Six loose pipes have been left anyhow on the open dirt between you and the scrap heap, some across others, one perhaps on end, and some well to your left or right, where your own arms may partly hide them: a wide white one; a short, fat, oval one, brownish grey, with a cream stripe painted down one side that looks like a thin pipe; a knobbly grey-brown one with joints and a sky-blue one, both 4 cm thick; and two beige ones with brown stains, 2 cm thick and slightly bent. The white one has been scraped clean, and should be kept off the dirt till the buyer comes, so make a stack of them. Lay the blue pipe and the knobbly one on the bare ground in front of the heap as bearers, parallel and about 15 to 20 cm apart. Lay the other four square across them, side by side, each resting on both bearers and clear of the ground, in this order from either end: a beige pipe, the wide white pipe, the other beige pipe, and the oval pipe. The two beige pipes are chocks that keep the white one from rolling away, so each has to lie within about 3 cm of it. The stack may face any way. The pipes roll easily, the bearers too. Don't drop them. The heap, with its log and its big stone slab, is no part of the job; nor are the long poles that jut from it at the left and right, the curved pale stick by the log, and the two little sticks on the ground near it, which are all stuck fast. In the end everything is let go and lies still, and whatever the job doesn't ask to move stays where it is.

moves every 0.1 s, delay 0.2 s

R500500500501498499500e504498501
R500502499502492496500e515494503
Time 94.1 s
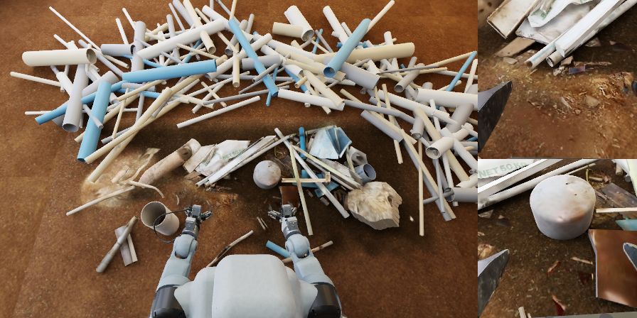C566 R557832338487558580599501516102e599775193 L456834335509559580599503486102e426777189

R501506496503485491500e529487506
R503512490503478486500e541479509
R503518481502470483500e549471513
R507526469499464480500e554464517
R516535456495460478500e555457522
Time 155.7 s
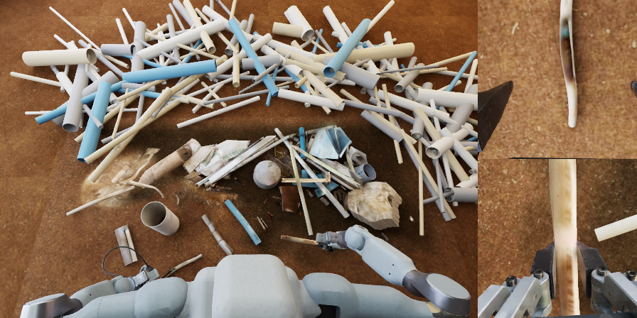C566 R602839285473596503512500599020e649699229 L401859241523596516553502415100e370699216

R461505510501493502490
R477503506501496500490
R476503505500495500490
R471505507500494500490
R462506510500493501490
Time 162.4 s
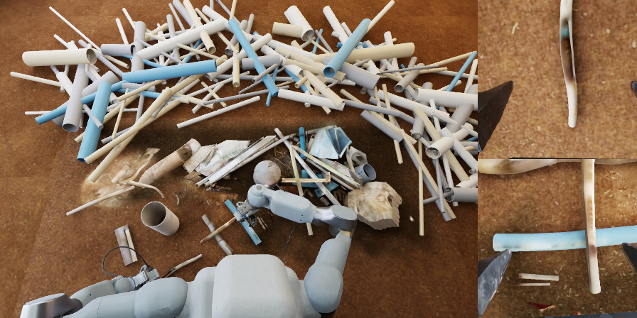C566 R510841313479596483439500579100e607750293 L401859241523596516553502415100e370699216

R527485499
R534483501
R519488501
R518488501e516482494
R525484499e520477491
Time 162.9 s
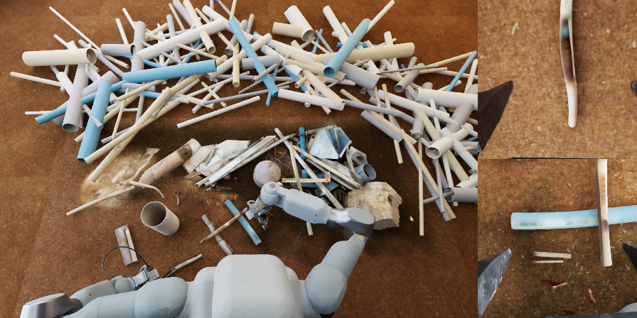C566 R524834314479596484439500579100e619741288 L401859241523596516553502415100e370699216

R534482503
R520489501
R519488500
R525485499
R529484502e518478485
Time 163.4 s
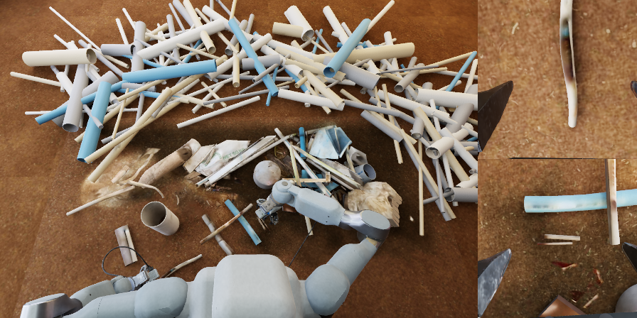C566 R535828314478596483439500579100e627733283 L401859241523596516553502415100e370699216

R520488501e512481491
R517490502
R515491500
R513492500
R510493500
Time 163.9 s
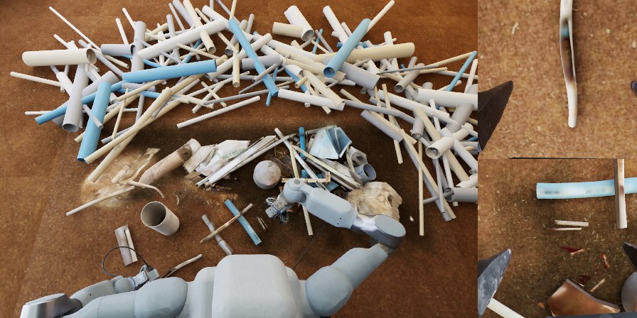C566 R546822314478596484439500579100e633726278 L401859241523596516553502415100e370699216

R508494501
R507495501e504488498
R506495501e504487498
R508495501
R507496500
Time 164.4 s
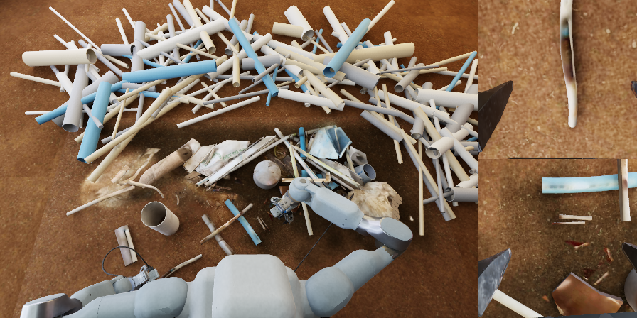C566 R550820314478596484439500579100e636723275 L401859241523596516553502415100e370699216

R505497499
R502498499
hold
hold
hold
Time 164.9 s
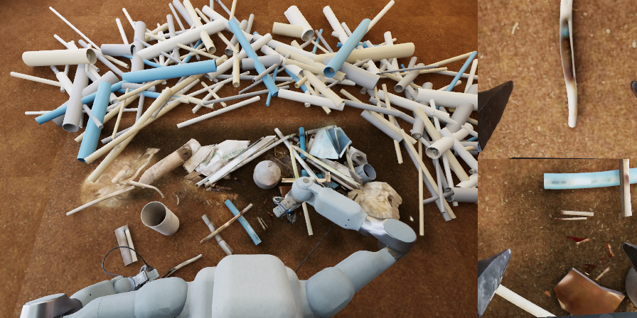C566 R553818315478596484439500579100e637721274 L401859241523596516553502415100e370701219

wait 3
L508512504503500495463
L515524508507499490463
L515531506507500488473
L512533500505501489491
L508528498504501492500
L508528498501501496500
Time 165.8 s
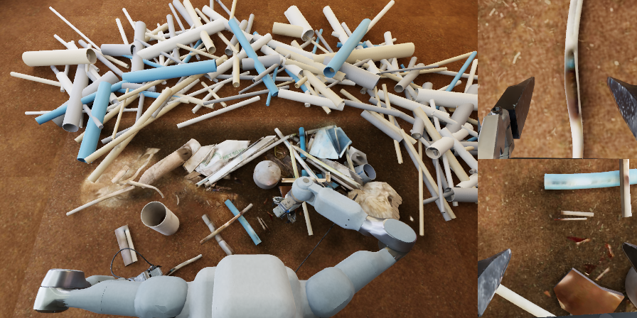C566 R553818315478596484439500579100e637721274 L409869248539588529556503417065e370713238

L510531501
L511522506
L507513503
L504511501e502509497
L507511503e502509496
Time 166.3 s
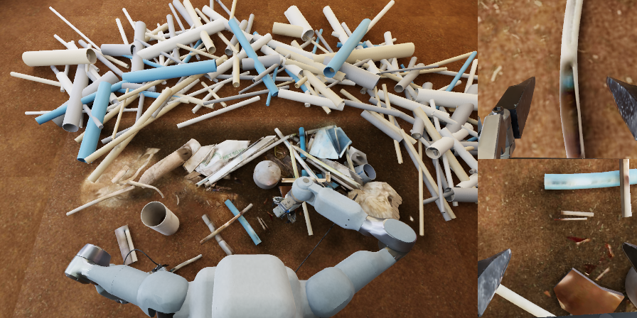C566 R553818315478596484439500579100e637721274 L413880249542586530555502417065e375729253

L506510504
L505511504
L506511504
L504506502500500500460
L502502501500500500460e499501496
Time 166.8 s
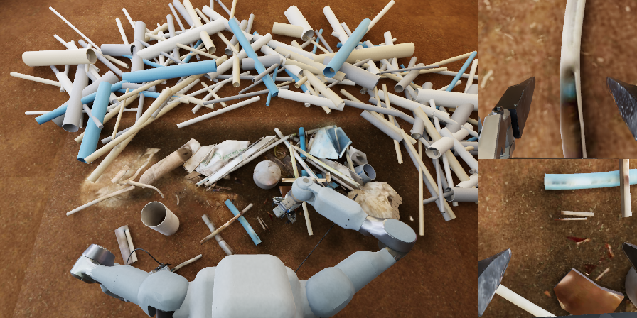C566 R553818315478596484439500579100e637721274 L416886250542586530555502417065e376734253

L500501500500500500460
L500500500500500500465
L500500500500500500477
L500500500500500500482
L500500499500500500482
